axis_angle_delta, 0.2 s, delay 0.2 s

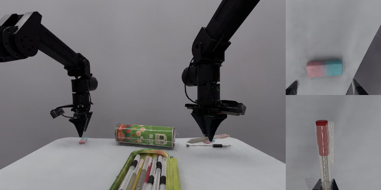R 387 -176 65, -1 0 -100, -92 -39 1, 10. L 535 227 42, 7 -1 -100, 98 17 6, 60. Camera -28 -8 190, 100 2 -3, 2 -100 -1

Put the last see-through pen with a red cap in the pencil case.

right position: -6.8 10.5 0.3; rotation: 0.00 -0.02 1.00 35.1; gripper: 0.0
left position: 0.0 0.0 0.0; gripper: 6.0
